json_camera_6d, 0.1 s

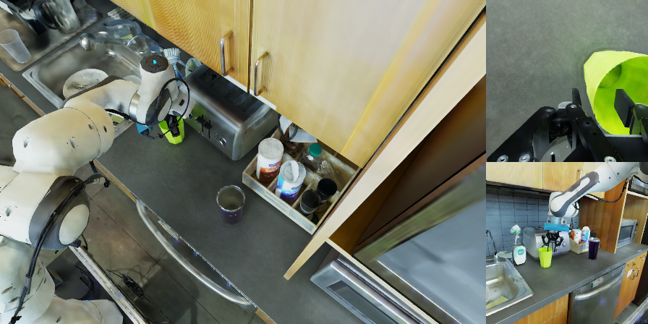R -240 -116 1124, -5 39 92, -34 -87 36, 40. Camera 1181, 1 -46 -89
{"arm": {"position": [-0.240, -0.116, 1.124], "rotation": [-0.940, 0.295, -0.173, -0.339, -0.871, 0.355], "gripper": 0.040}}

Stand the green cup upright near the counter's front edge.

{"arm": {"position": [-0.244, -0.109, 1.131], "rotation": [-0.939, 0.298, -0.170, -0.340, -0.873, 0.350], "gripper": 0.040}}
